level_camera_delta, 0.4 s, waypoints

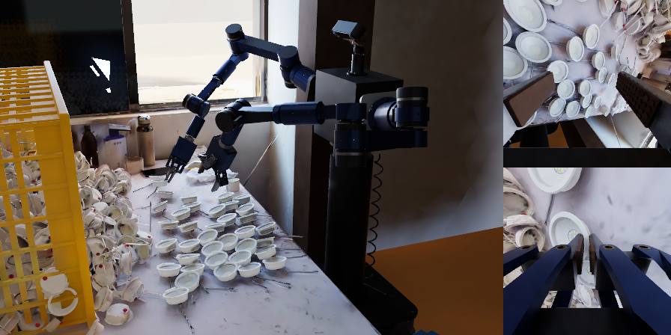R -346 794 2039, -46 83 -30, 86 50 7, 7. L -146 638 1616, -36 84 41, -57 -54 62, 74. Camera 845, 0 34 94, 100 0 0

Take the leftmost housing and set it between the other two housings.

R500516500500500500496 L500500500500500500502
